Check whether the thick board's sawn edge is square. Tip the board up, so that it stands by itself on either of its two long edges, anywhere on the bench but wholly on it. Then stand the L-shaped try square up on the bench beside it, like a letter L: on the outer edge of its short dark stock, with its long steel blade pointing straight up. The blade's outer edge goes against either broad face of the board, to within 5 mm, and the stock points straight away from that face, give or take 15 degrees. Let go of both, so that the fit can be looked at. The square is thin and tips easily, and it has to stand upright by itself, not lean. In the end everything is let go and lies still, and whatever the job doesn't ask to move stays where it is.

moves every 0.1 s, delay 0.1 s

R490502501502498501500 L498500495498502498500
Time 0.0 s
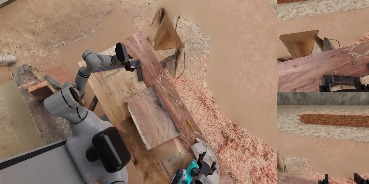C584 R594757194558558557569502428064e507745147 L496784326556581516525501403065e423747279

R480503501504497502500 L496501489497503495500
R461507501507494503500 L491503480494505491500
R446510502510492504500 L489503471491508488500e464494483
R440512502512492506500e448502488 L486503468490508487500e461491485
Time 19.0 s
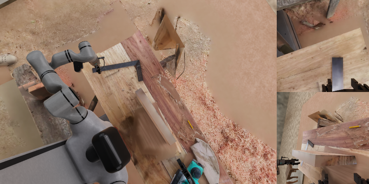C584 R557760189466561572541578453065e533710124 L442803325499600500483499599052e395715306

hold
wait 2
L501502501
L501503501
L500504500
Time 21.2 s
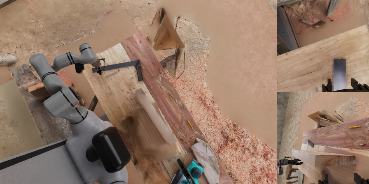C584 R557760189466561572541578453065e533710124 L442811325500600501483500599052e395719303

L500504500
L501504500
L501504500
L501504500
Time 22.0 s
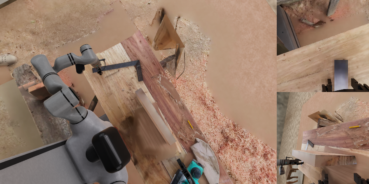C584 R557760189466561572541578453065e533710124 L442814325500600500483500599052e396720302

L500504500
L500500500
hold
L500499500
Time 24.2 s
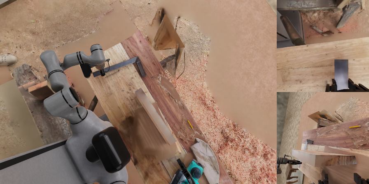C584 R557760189466561572541578453065e533710124 L446805318486599494460500591032e407722309

L518477486496486507490
L518478485495485507490
L519478486494485507490
L519478485493485507490e530488514
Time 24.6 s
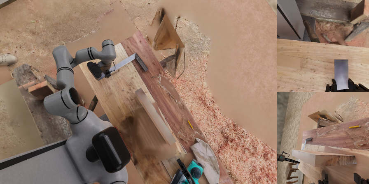C584 R557760189466561572541578453065e533710124 L452796312477596483440499580032e420722314

L519478485493485507490e527484514
L518479487494485506490
L518479487493484506490
L519480487492484505490
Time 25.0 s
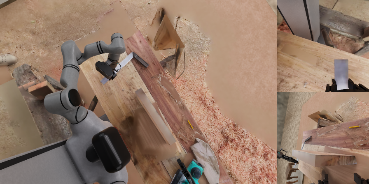C584 R557760189466561572541578453065e533710124 L459787305473591468422499563032e431718319

L519481487493484504490e514483509
L519481487492484504490e510481509
L519480491492484504490
L520481491493484503490
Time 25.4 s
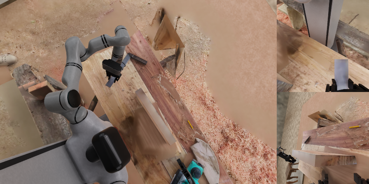C584 R557760189466561572541578453065e533710124 L467780300477584452409499542032e437713321

L520481491492484502490
L521481493492484501490e503487505
L521482494492483501490e501486506
L523482497492483501490
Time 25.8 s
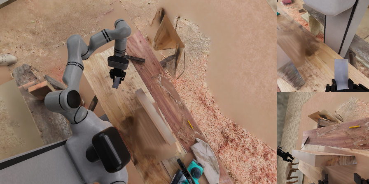C584 R557760189466561572541578453065e533710124 L475772296487577438402499519032e440710322

L522482498491483501490
L524482499491483499490
L524482500491483499490
L525483501491484499490
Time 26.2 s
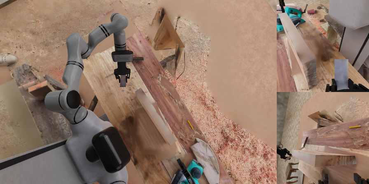C584 R557760189466561572541578453065e533710124 L484765296503569428400499494032e440708323

L525483501491484498490e496496502
L522486500493488497490e495496502
L515490502495491498490
L513492501495492499490
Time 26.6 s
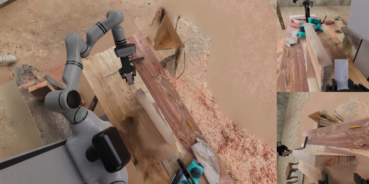C584 R557760189466561572541578453065e533710124 L493760296520560423403499475032e439707324

L514491501495492498490
L510493500496495498490
L510494499496495498490
L513493498495494498490
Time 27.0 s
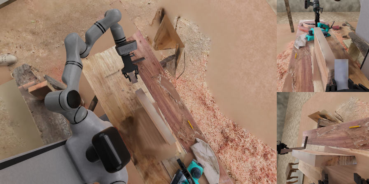C584 R557760189466561572541578453065e533710124 L497757297528556422406499465032e439708323

L515493498494494497490
L514493499494494497490
L512494499496495498490
L512493497496495498490
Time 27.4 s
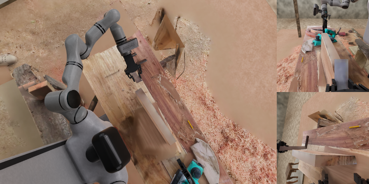C584 R557760189466561572541578453065e533710124 L503755297536549421409499458032e439710323

L513493495495495497490
L514493495494496496490
L514494495494496496490
L515493495494495496490
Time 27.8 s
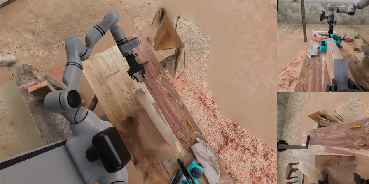C584 R557760189466561572541578453065e533710124 L508753295543543421412498452032e438712322

L510494496496497498490
L509496494496498498490
L512495492496498497490
L513494490495498496490
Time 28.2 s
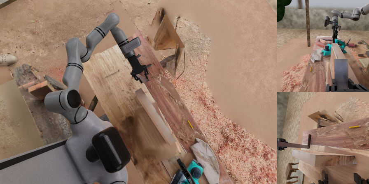C584 R557760189466561572541578453065e533710124 L512751293548537420415498448032e438715320

L512494491495498496490
L512494491494498496490
L513494491494498496490
L511495492496498497490
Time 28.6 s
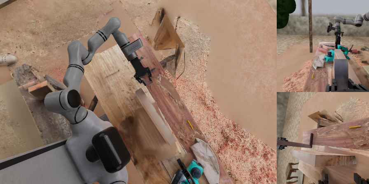C584 R557760189466561572541578453065e533710124 L517750290552529420416498445032e439718318

L510495491496499497490
L509496489495500497490
L510497488495500497490
L511495487496500496490
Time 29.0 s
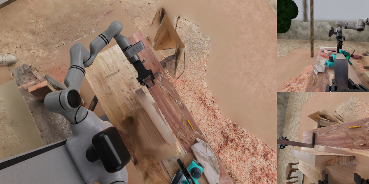C584 R557760189466561572541578453065e533710124 L520749286554523419417497444032e440721316

L511495487496500496490
L510495487495500496490
L510495488495500497490
L509495490496500497490
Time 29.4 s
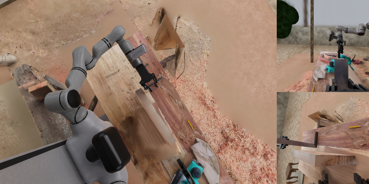C584 R557760189466561572541578453065e533710124 L524749282554517418417498444032e442724314

L508495490497500497490
L507496489497500497490
L506497488496500497490
L505497490497501497490
